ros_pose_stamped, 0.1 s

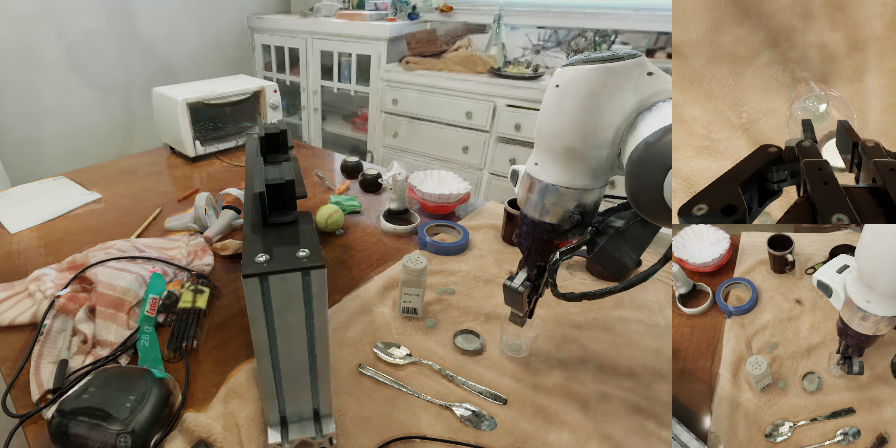R 391 30 82, 1 0 -100, 27 96 1, 22. Camera 380 542 491, 46 -73 -51, -85 -53 -1
pose: {position: {x: 0.3912, y: 0.0301, z: 0.0821}, orientation: {x: 0.135, y: 0.991, z: 0.002, w: 0.007}}
gripper: {position: 0.0224}

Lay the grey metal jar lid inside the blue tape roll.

pose: {position: {x: 0.4256, y: 0.0406, z: 0.1044}, orientation: {x: 0.135, y: 0.991, z: 0.000, w: -0.001}}
gripper: {position: 0.0228}
